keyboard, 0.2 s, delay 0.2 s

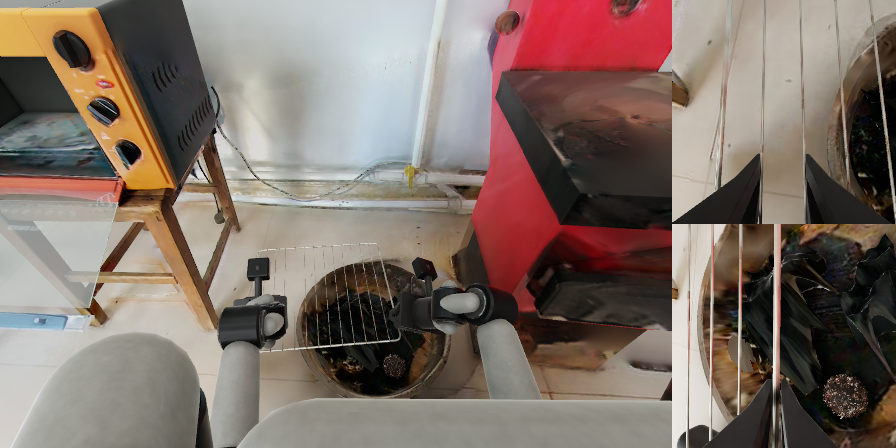R 117 645 369, -48 78 40, 87 49 7, 5. L -158 644 385, -5 80 60, 100 1 8, 26. Base. Camera 865, -1 70 71, 100 1 0

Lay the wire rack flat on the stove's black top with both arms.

R> d2 r3 w3 e1 x5 L> d3 r3 w8 e1 x26 B 0 0 -0.1
